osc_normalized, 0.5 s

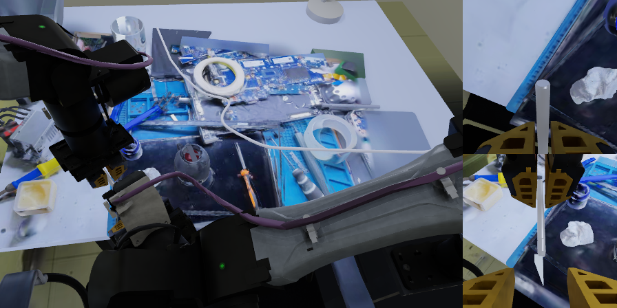R 122 55 102, 74 40 -54, 49 -87 2, 34. L 210 104 82, -9 -4 -99, 51 -86 -1, 7. Camera -77 -12 572, 52 -16 -84, -17 -98 9

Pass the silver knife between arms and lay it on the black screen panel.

[0.183, 0.088, -0.101, -0.001, 0.002, 0.017, 0.27, 0.000, 0.000, 0.000, 0.000, 0.000, 0.000, 0.96]
